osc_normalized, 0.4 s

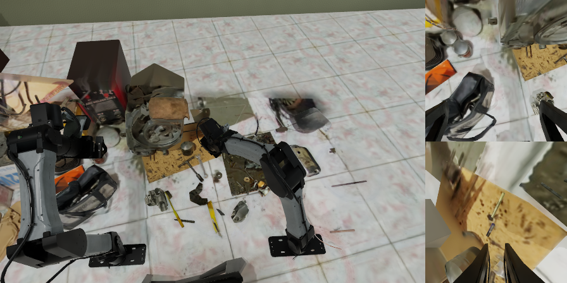R 426 -24 63, 52 22 -82, -57 -63 -53, 18. L 275 369 299, 46 -1 -89, -3 -100 0, 98. Camera -151 -30 929, 57 -1 -82, -5 -100 -2

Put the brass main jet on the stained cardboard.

[-0.059, -0.131, -0.022, -0.281, 0.075, 0.343, 0.52, 0.000, 0.000, 0.000, 0.000, 0.000, 0.000, -1.00]
